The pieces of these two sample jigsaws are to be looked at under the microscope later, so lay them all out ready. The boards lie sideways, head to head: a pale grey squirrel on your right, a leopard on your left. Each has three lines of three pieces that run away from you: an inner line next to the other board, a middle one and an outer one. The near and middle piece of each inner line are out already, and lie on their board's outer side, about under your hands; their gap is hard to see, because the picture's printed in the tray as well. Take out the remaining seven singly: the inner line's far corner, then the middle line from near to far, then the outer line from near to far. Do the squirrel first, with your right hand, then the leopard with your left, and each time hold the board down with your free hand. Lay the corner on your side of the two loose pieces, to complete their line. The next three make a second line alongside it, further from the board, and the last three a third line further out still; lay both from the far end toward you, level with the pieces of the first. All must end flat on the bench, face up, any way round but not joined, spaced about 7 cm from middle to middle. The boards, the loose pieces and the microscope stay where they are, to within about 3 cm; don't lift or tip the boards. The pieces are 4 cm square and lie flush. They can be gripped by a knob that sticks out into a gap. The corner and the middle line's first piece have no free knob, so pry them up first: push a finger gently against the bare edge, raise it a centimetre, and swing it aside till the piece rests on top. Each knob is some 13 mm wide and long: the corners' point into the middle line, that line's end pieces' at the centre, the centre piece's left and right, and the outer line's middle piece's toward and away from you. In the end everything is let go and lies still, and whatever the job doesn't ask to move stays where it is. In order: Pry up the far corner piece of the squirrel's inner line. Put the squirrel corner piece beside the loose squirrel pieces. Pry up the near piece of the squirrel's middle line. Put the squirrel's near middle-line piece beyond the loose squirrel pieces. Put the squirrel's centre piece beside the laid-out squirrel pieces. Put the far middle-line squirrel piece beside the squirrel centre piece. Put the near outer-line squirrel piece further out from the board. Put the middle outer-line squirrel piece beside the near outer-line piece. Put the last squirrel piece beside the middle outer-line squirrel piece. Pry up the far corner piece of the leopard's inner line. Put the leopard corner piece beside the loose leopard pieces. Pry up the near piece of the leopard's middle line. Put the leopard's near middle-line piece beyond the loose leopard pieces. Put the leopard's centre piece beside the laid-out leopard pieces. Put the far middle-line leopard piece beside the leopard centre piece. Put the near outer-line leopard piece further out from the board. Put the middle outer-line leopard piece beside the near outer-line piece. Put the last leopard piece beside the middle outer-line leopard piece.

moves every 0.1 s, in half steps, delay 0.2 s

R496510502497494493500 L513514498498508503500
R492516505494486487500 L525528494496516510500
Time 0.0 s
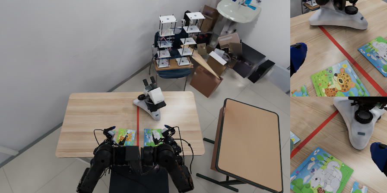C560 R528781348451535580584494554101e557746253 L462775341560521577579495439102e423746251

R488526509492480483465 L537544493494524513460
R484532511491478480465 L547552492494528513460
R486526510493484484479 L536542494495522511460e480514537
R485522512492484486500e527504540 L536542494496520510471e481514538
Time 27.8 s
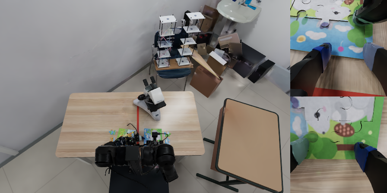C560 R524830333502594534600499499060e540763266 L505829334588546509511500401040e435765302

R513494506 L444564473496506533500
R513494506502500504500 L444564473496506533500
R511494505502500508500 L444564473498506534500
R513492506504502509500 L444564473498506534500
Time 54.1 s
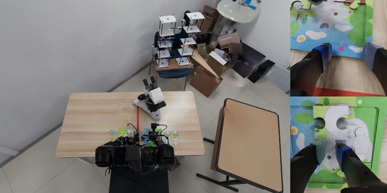C560 R521826349498594534600503498013e545766283 L505829334588546509511500401040e435765302

R502496504 L444566473496506533500
R502498504 L444564473496506533500
R503498502501500498504 L444564473496506533500
R502498501501500498490 L444564473498506534500
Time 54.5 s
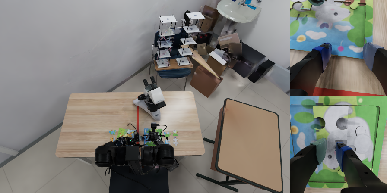C560 R521826349498594534600503498013e544766282 L505829334588546509511500401040e435765302

L444564473496506533500
R499498502500500500504 L444564473496504533500
L444564473497504531500
L444564473497506531500
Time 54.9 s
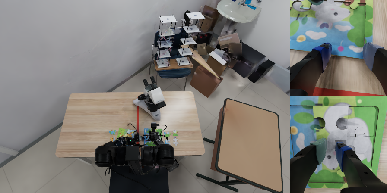C560 R521826349498594534600503499013e544766282 L505829334588546509511500401040e435765302

L444566473496506533500
L444566473496506533500
L444564473498506534500
R516498489 L444564473498506534500
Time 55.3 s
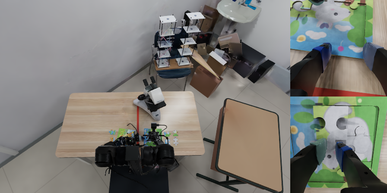C560 R521826349498594534600502499013e545766282 L505829334588546509511500401040e435765302

R531494477 L444564473496506533500
R552496462498498499500 L444564473497504531500
R561496455 L444566473497504531500
R556496459e525478452 L444564473496506533500
R554498458499498497500e522476453 L444564473496506533500
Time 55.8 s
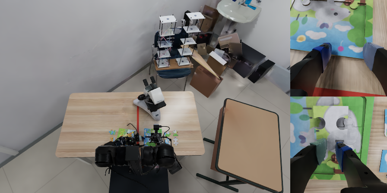C560 R527824345497594534600503499013e549763277 L505829334588546509511500401040e435765302

R556500455 L444564473498506534500
R562502453 L444564473498506534500
R562502453 L444564473496506533500
R560502452501498498500 L444564473497504531500
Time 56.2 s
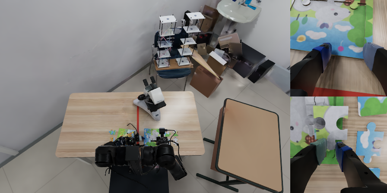C560 R538824337497594534600503500013e554758268 L505829334588546509511500401040e435765302

R559502454 L444564473497504531500
R559504450497498498500 L444564473496506533500
R561502451 L444566473496506533500
R560502452 L444566473496506533500
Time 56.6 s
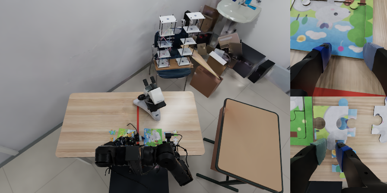C560 R548824329497594535600503501013e559751261 L505829334588546509511500401040e435765302

R560508452497498498500 L444564473496506533500
R554512458 L444564473496506533500
R549512462 L444564473496506533500
R536510473 L444564473496506533500
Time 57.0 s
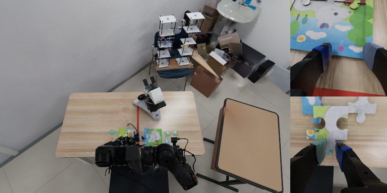C560 R559824321496594535600503503013e563744257 L505829334588546509511500401040e435765302

R528512477 L444564473496506533500
R522512483501498498500 L444564473496506533500
R520512487 L444564473496506533500
R516510489 L444566473496506533500
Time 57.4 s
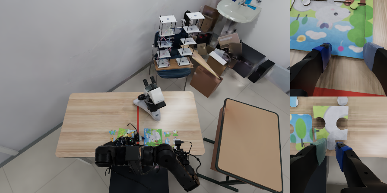C560 R565827316496594534600503503013e564742255 L505829334588546509511500401040e435765302

R515508491 L444564473496506533500
R511504493 L444564473496506533500
R508508495 L444564473498506534500
R504512500 L444564473496506533500
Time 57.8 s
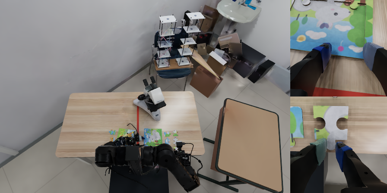C560 R567828314496594535600503503013e564741255 L505829334588546509511500401040e435765302

R502512501 L444564473496506533500
R499508502 L444564473497504531500
R497504501501500503514 L444564473496504533500
R497502501499500502510 L444566473496506533500
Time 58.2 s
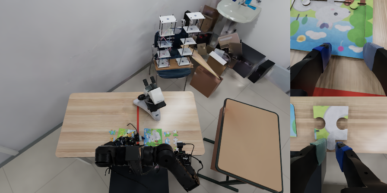C560 R569830313497594534600502503013e564742256 L505829334588546509511500401040e435765302

R497502501500500500505 L444566473497506531500
L444564473496504533500
L444564473498506534500
L444564473498506534500
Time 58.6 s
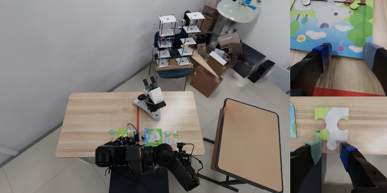C560 R568830313496594534600503503023e564742256 L505829334588546509511499401040e435765302

L444564473496506533500
L444564473497506531500
L444564473497506531500
L444566473496506533500
L444564473498506534500
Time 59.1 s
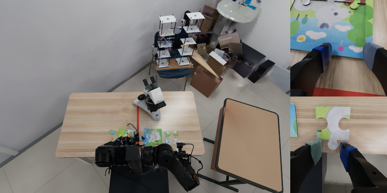C560 R568830313496594534600503504023e564742256 L505829334588546509511500401040e435765302

L444564473498506534500
R500492500 L444564473496506533500
R500484500 L444566473496506533500
R493478503500490500500 L444566473496506533500
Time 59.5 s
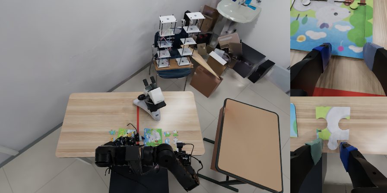C560 R568830313496594534600503503023e564742256 L505829334588546509511500401040e435765302

R490478505500480500500 L444564473496506533500
R478478512500470500500 L444564473498506534500
R469480516498464499500 L444564473498506534500
R461482521498460499500 L444564473496506533500
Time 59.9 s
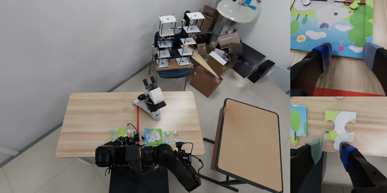C560 R566827314493594535599503511023e565740256 L505829334588546509511500401040e435765302

R457484520500460500500 L444564473497504531500
R458486523500460500500 L444564473497504531500
R457490520500460500500 L444566473496506533500
R458494523500462500500 L444566473496506533500
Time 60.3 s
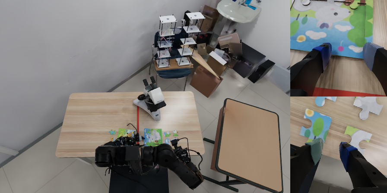C560 R558824318485594531593503537023e569738259 L505829334588546509511500401040e435765302

R459496524500462500500 L444564473496506533500
R458498526501460498500 L444564473496506533500
R458498526501462498500 L444564473496506533500
R458496526502462501500 L444564473496506533500
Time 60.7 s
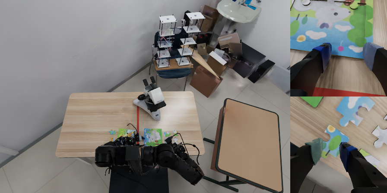C560 R549823322477594525580503560023e571740265 L505829334588546509511500401040e435765302

R458496526502462501500 L444564473496506533500
R461498525501462498500 L444564473496506533500
R461498525501462498500 L444564473496506533500
R460500527500462500500 L444564473496506533500
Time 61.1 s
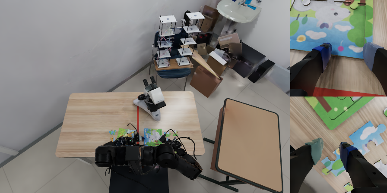C560 R540823326470594519560503580023e571744271 L505829334588546509511500401040e435765302

R460502527500462500500e501514552 L444564473496506533500
R460504527503464499500e500512557 L444566473496506533500
R463504526503462499500 L444564473496506533500
R478502520503478499500 L444564473496506533500
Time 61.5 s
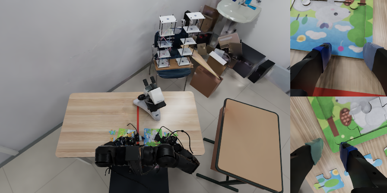C560 R531824329466594509537504593023e570748279 L505829334588546509511500401040e435765302

R477502519502482501500 L444564473498506534500
R478506512500476500500e498502541 L444564473498506534500
R474504515500476500500e499498547 L444564473497506531500
R484504514501478498500 L444564473497504531500
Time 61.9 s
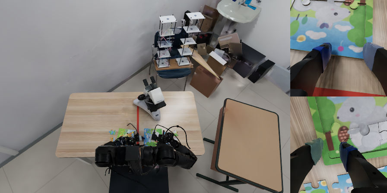C560 R524825332465593503517504598023e569750287 L505829334588546509511500401040e435765302

R490504513501482498500 L444566473496504533500
R489506507500486500500 L444564473496506533500
R492510505500492500500e502492527 L444564473496506533500
R498512503e505488526 L444564473496506533500
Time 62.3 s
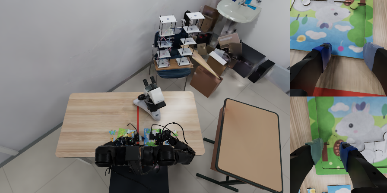C560 R522826334465594499506503600023e568751293 L505829334588546509511500401040e435765302

R506514501 L444564473496506533500
R507508504 L444564473496506533500
R503504499 L444564473496506533500
L444564473496506533500
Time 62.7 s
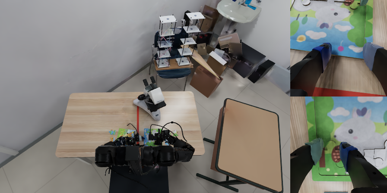C560 R521828334465594498503503600023e568750296 L505829334588546509511500401040e435765302

L444566473496506533500
L444564473496506533500
L444564473498506534500
L444564473498506534500
L444564473497504531500
L444564473497504531500
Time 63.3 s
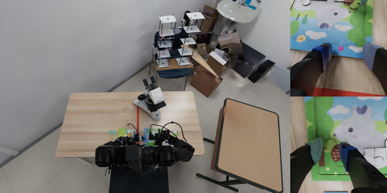C560 R521828334465594498503503600023e568750296 L505829334588546509511500401040e435765302

L444564473496504533500
R503506499500498500500 L444566473496506533500
R507512500500496500500 L444564473496506533500
R507512500 L444564473496506533500
R503510502e504490521 L444564473496506533500
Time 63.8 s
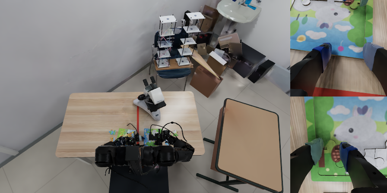C560 R521829334465594498502503600023e568750297 L505829334588546509511500401040e435765302

R499506502e507486523 L444564473496506533500
R507504500 L444566473496506533500
R507502500501500498486 L444564473496506533500
R506502499501500498486 L444564473496506533500
